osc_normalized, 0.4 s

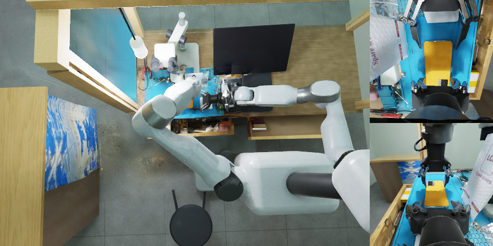R 381 313 17, 0 91 -42, 100 -1 -2, 89. L 382 411 15, -1 29 -96, -100 0 1, 75. Camera 144 357 1164, 10 0 -100, -3 -100 0

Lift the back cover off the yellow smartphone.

[0.000, 0.000, 0.000, 0.000, 0.000, 0.000, -0.56, 0.000, 0.000, 0.000, 0.000, 0.000, 0.000, -0.59]
